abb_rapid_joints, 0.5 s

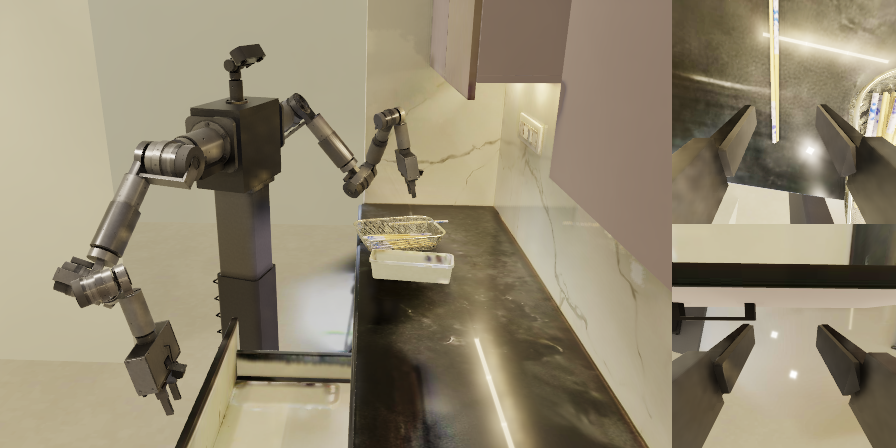R joints 89 -44 -33 -81 42 112 -62, 253 -802 197, 23 6 -97, 29 -96 1, 43. L joints -127 -79 118 -118 -24 137 -67, 487 414 341, 19 9 -98, 48 -88 1, 42. Camera 944 -1678 989, -32 88 -34, 94 34 0
T_ROB_R: MoveAbsJ [88.8,-44.0,-33.4,-81.0,41.8,112.1,-62.2], vmax, fine, tool0;
T_ROB_R: g_MoveTo 43.4;
T_ROB_L: MoveAbsJ [-127.4,-79.0,117.9,-118.1,-24.4,137.3,-67.4], vmax, fine, tool0;
T_ROB_L: g_MoveTo 42.5;

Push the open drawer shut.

T_ROB_R: MoveAbsJ [90.3,-45.5,-35.8,-78.5,40.3,108.9,-62.4], vmax, fine, tool0;
T_ROB_R: g_MoveTo 42.5;
T_ROB_L: g_MoveTo 42.6;
